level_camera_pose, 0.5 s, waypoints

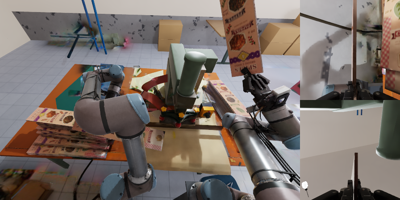R 411 293 447, -37 -39 84, -91 -3 -41, 8. L -273 650 447, -22 45 -86, -4 88 47, 7. Camera 920, 1 73 68, 100 -2 0
R603573362463461584409497459008 L432662362478545414496588547007

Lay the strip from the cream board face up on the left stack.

R576590337451431554429495429000 L383660379483543411506590542000
